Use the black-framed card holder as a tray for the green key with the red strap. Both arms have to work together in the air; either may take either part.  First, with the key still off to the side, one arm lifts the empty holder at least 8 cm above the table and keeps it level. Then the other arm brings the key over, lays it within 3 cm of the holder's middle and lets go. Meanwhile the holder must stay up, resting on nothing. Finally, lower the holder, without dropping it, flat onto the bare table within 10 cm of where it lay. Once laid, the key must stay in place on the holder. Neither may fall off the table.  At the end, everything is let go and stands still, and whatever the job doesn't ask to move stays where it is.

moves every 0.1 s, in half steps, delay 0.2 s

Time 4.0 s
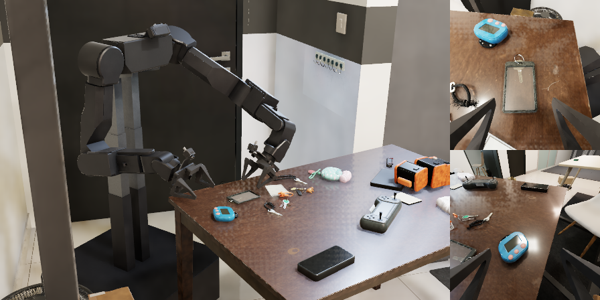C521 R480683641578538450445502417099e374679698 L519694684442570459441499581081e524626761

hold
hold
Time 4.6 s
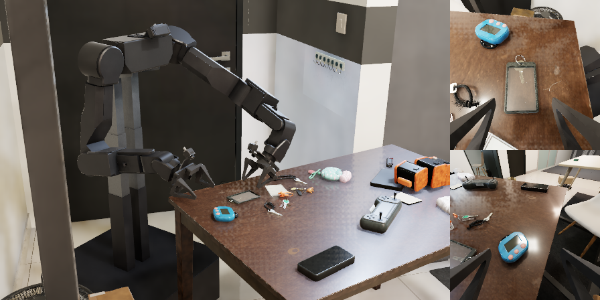C521 R480683641578538450445502417099e374679698 L520694682443571458441501581081e524626760

L490554496502498502500
L492548502
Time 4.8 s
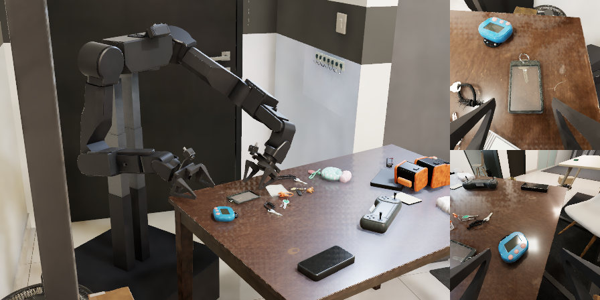C521 R480683641578538450445502417099e374679698 L520696681443570457441502581081e523626759

L494540508
L494532510
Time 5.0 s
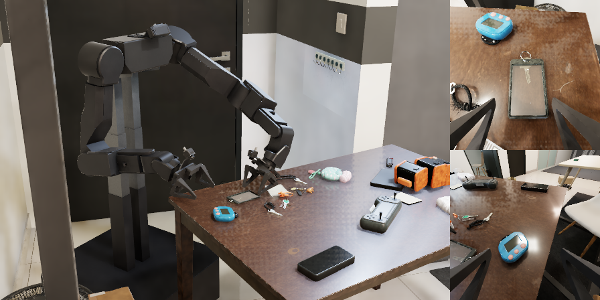C521 R480683641578538450445502417099e374679698 L520700680444571456440502580081e522626756

L492530510
R524498510502490502476 L488524508
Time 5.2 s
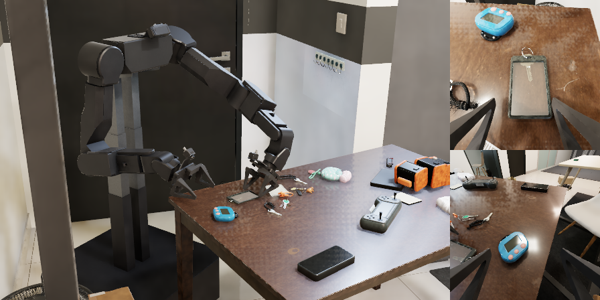C521 R480683641578538450445502417099e374679698 L520702680444571456440502580081e521626754

R550496520502482506476 L488526508
R572492525502476506488 L488524508504500500475
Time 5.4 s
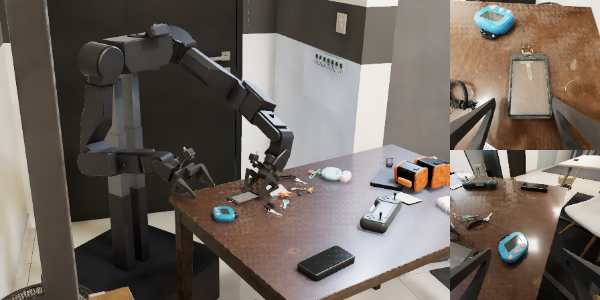C521 R480683641578538450445502416094e374679698 L520702680444570456440502580081e521626754

R576492525502474506500 L488524508506502500475
R570500525502474508500 L490524510504500500485e494506494
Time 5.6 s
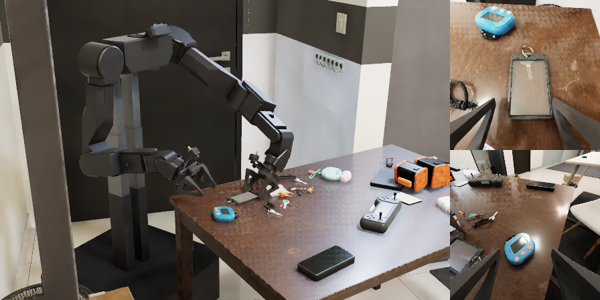C521 R488681645581540458453502412074e379680695 L520703680443569456440502580072e520626753

R540504510500484508500 L494524512
R540506508498486508500 L496526518
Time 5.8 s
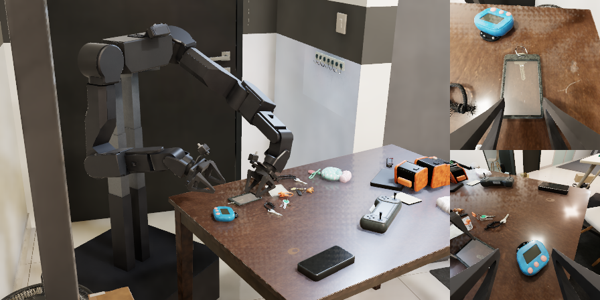C521 R495681648584542466461503408074e383679691 L519702679443569456440502580055e520625752

R552506517498480510500 L496524520
R570504523500474510500 L494522516
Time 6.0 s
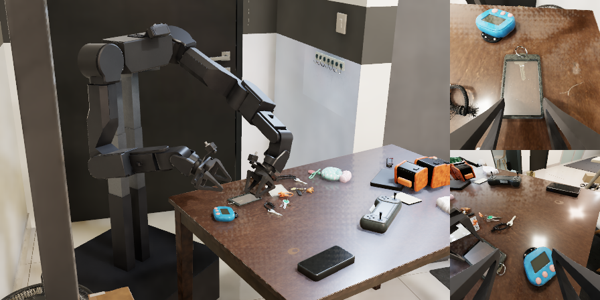C521 R498680649584543469464503407074e386679689 L519702678443569455440502580055e520625752

R546498508498484506500 L494522516
R542508506498486508500 L494508518
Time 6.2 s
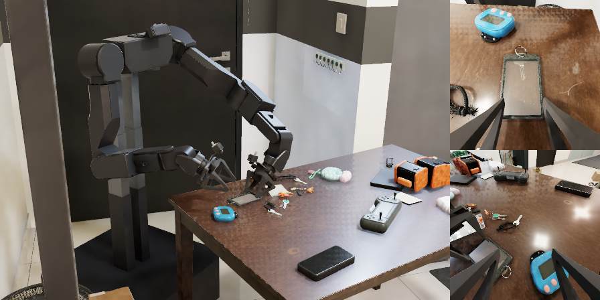C521 R504681652585546476471502404074e390678687 L519703678443569455440502580055e520625751

R550516518500480510500 L494494520
R568508523500476510500 L496480520
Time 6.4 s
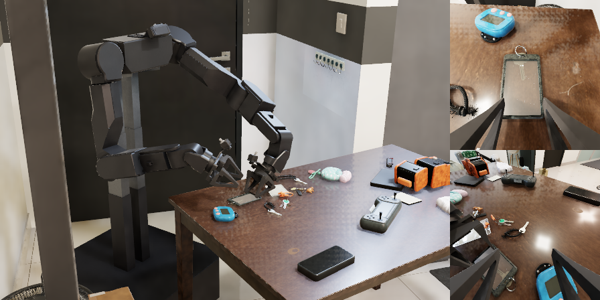C521 R509680654586547481478501403074e396677683 L519703678444571457440502580055e520625752

R546500508498486506500 L496480510496498506500
R546508514500486508500 L490460508494498506500
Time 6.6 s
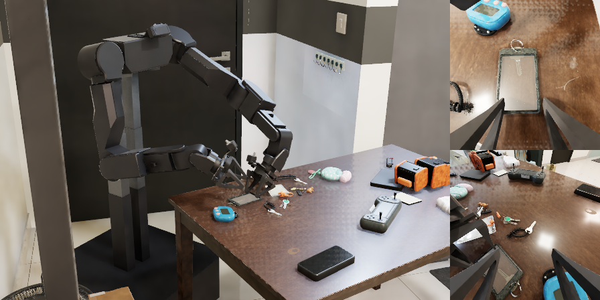C521 R516680657586550489486501401074e400676680 L520703682446574460440500580055e522625755

R554518529502480510500 L490442518496496506500
R574510531500476510500 L500428530492496506500
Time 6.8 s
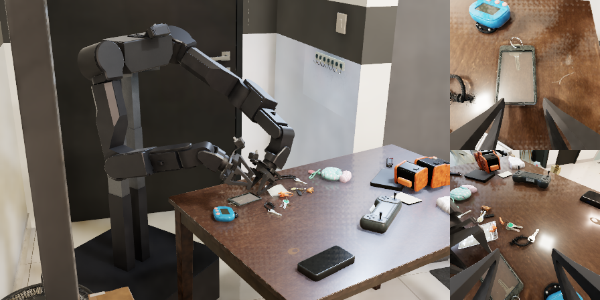C521 R519680658585551492490500400074e405674677 L520700683446575460440499580055e523626759

R554500521500484506500 L502454522492498506500
R554508531502482506500 L496462528492498506500
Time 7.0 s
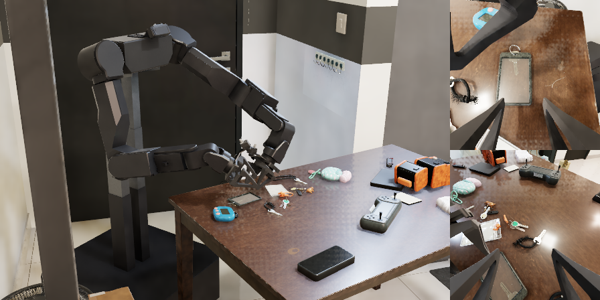C521 R525681659584554498498499400074e409672674 L521694686447574459438500579055e525626765

R562518545504476508500 L494460542496496504500
R580516547502474510500 L503450556494492506500e521494592
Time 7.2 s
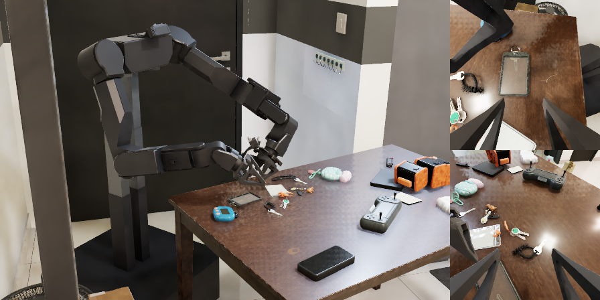C521 R529681660583556502503498400074e414669671 L522691688448574459438500579055e526627771

R558500533502484504500 L510472546496494504500e521478562
R548512532502484506500 L509488556502500496500
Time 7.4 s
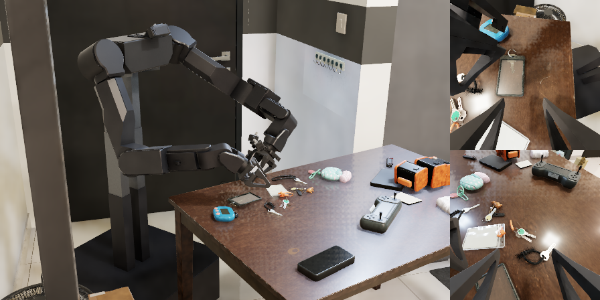C521 R534683662581558507510499401074e418667669 L521686690446571455436500577055e527628775

R544528538502480510500 L502468546498496500500
R552526537502480510500 L504464548496496500500
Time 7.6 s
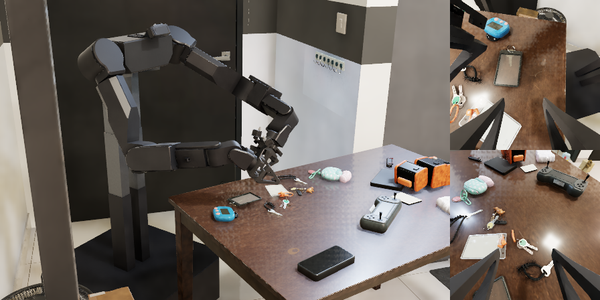C521 R539681664581558511515498401074e424663667 L523685696447572454434499575055e529626782

R550506532502482506500 L511478552498494500500
R530514526500486506500 L500486538496496504500e508482546
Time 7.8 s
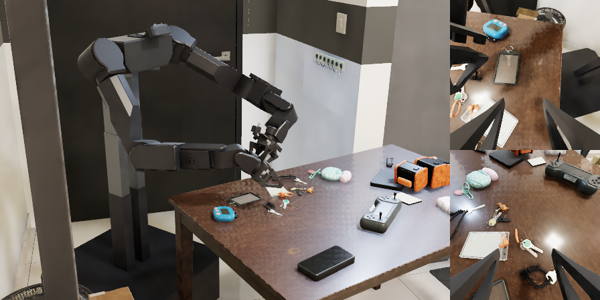C521 R543685666578561516522499402074e428660666 L524682700449572453433500574055e530625787

R516522522502490506500 L490492530e506484536
R510518522502492504500 L492496532502500502500
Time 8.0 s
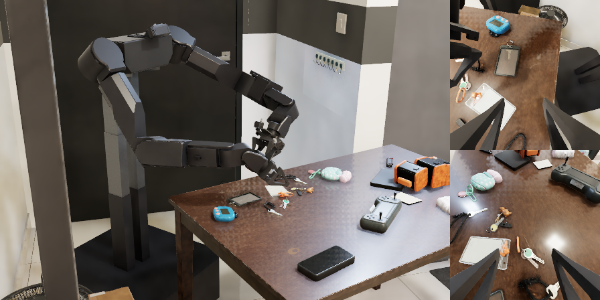C521 R547684667576562520527498404074e433656664 L527680704451572451431502572055e531623792

R510512520500494502500 L498486520
R514502522500494500500 L496490520
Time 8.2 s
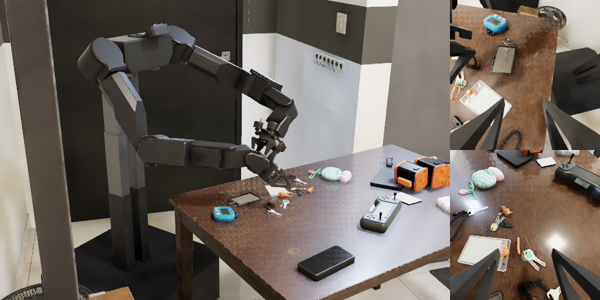C521 R547688668574563523529500404074e435655663 L526680707450572451430500571055e531622796

R514502520500492502500 L496490518
R512504522500492502500e518482494 L496492518498498504500
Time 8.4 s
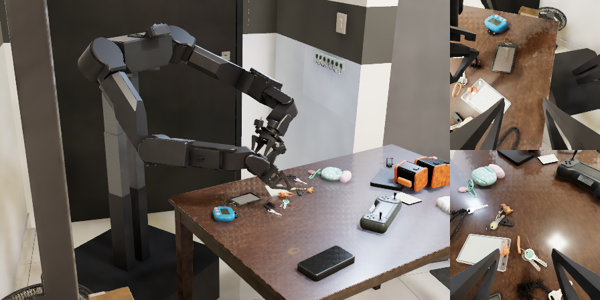C521 R548688668574563523530500405074e435654663 L527680709451572451430501571055e531621797

R512504520500494502500 L498492518
R508504514 L496490514e504482518
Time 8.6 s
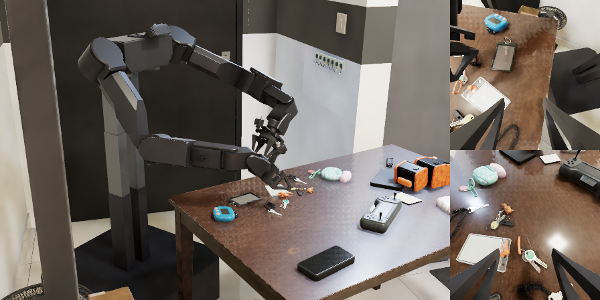C521 R548688669573564525533500405074e437653662 L527679710451572450430501571055e531621799

R504504504 L492494508e504484512
R504502508 L492494508
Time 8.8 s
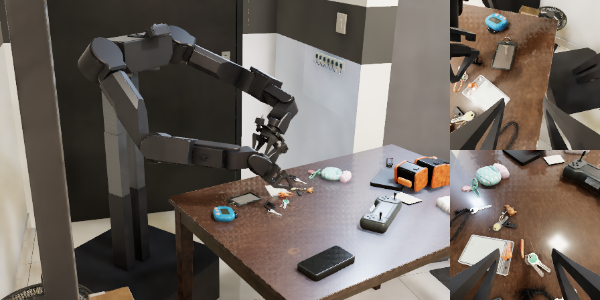C521 R549689670572564526533500406074e437652662 L528679711451571450429501570055e531620800

R504500508 L498482498
R504500510 L498482498
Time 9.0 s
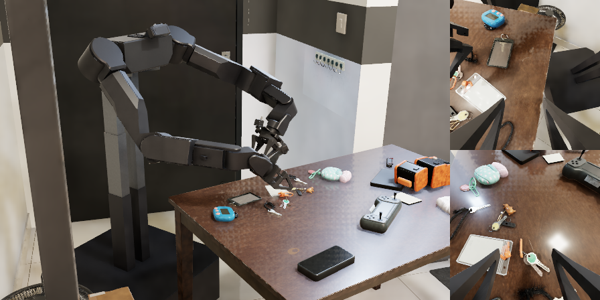C521 R549689669572564525533500406074e438652662 L527681713451572451429499571055e531620800

R504500508 L498484498
R504500508 L500490500
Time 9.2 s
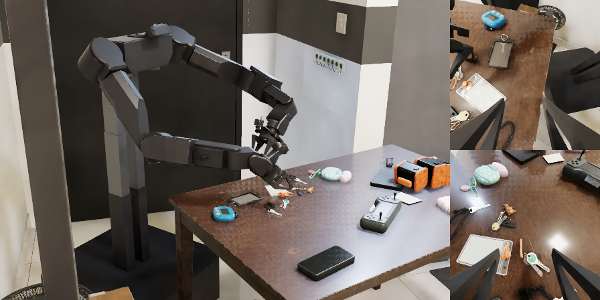C521 R549689670572564526533500406074e438652662 L526680712450571451429500571055e532620800

R504498508 L500496500
R504498508 L498498502
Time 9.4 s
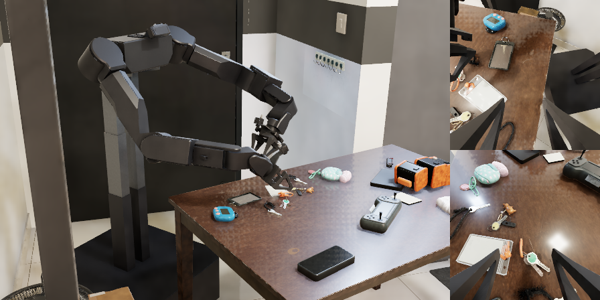C521 R549689670572564525534500406074e438651662 L527679712451571450429500571055e532619801

R504498508
R502498506
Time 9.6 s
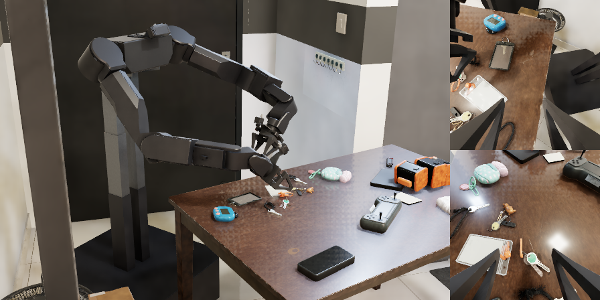C521 R549689670572564526534500406074e438651662 L526679712450571450429500571055e532619801

hold
hold
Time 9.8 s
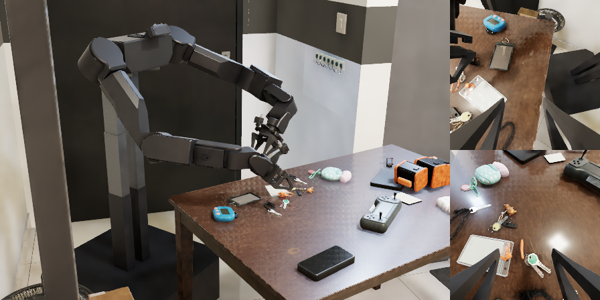C521 R549689670572564526534500406074e438651662 L526679712450571450429500571055e532619801

hold
R486486484 L494502472500498500537
